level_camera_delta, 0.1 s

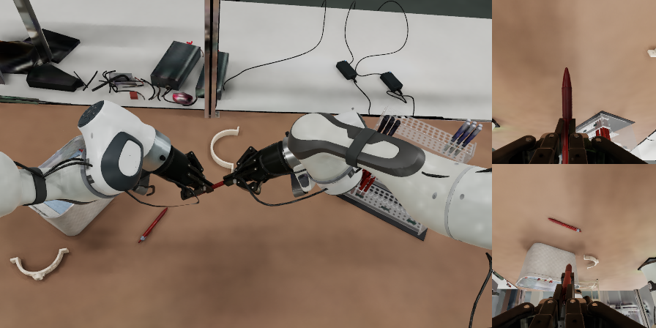R 30 800 504, -77 64 -4, 6 0 -100, 8. L -23 832 501, 64 77 4, -5 -1 100, 9. Camera 1097, 7 82 57, 100 -9 0

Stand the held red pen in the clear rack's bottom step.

R501500498500500500492 L500501500500500500491
